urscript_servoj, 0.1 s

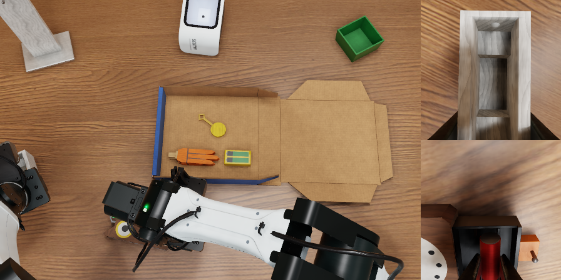R joints 69 125 92 -58 1 82, 149 122 29, -1 -4 -100, -23 -97 4, 13. L joints 39 80 37 -24 7 15, 237 420 57, 38 16 -91, 42 -91 2, 40. Camera 35 39 905, 32 3 -95, -1 -100 -4
servoj([1.2011, 2.1788, 1.5977, -1.0191, 0.0145, 1.4295]) # right
rq_move(219) # right
servoj([0.6876, 1.3909, 0.6449, -0.4108, 0.1204, 0.2589]) # left
rq_move(146) # left

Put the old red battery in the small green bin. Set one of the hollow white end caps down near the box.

servoj([1.1800, 2.0918, 1.6954, -1.1572, 0.0168, 1.4094]) # right
rq_move(237) # right
servoj([0.6189, 1.3171, 0.7380, -0.5577, 0.1916, 0.1622]) # left
rq_move(175) # left
